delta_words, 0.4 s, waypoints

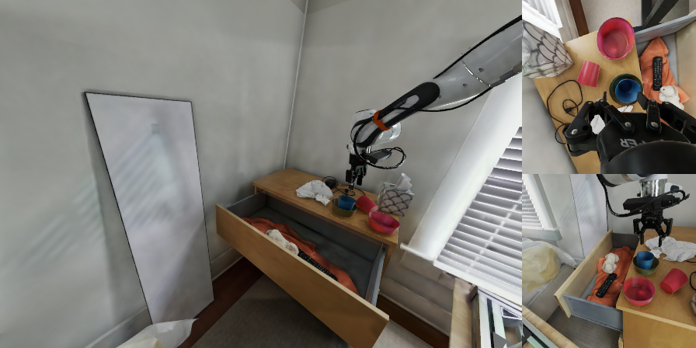R 485 308 723, 17 99 -3, -82 12 -56, 70. Camera 461, 3 36 93, 100 -8 0

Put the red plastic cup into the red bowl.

R right 109 up 1 away 50 tipnear 22 cw 17 tipright 3 open 18
